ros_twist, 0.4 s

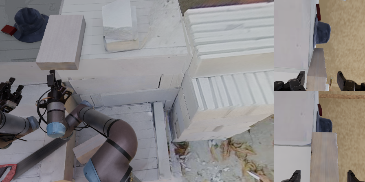R 627 382 642, 99 16 0, 0 2 100, 88. L 579 563 650, 96 -28 0, 2 6 100, 66. Camera 69 1 1480, 47 -3 -88, -4 -100 2

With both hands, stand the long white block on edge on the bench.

right_twist: {linear: {x: 0.042, y: 0.014, z: 0.009}, angular: {x: 0.00, y: 0.00, z: 0.00}}
right_gripper: {position: 0.088}
left_twist: {linear: {x: 0.000, y: 0.000, z: 0.000}, angular: {x: 0.00, y: 0.00, z: 0.00}}
left_gripper: {position: 0.066}
